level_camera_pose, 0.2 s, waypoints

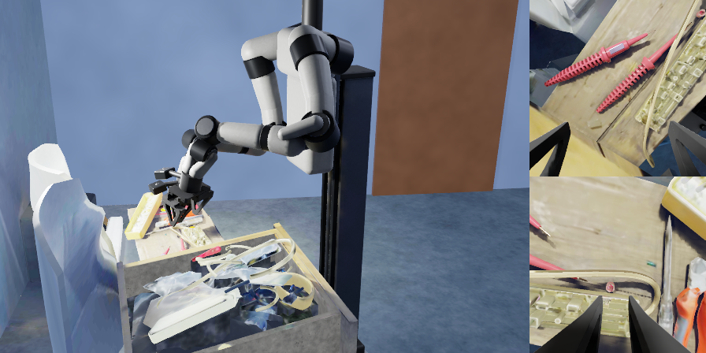R -263 760 1718, -23 96 -13, -52 -1 85, 23. L -214 664 1508, -22 96 14, 55 0 84, 89. Base. Camera 831, 0 34 94, 100 0 0
R434690680477596487448499585023 L446666627478596514555500584089 B500500500

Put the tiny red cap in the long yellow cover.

R435692678479597487448500585024
